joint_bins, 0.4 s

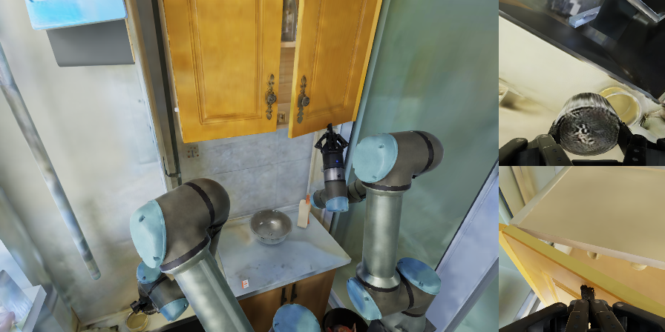R joints 84 -75 127 -280 -99 -9, 459 -170 731, 65 -23 73, 33 94 0, 0. L joints 121 -53 127 -185 -91 3, 406 605 116, 31 18 -93, -47 88 1, 65. Camera -269 436 1055, 82 -31 -49, -35 -94 0

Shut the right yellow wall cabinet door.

129 132 121 131 131 131 0 136 133 120 130 125 131 71
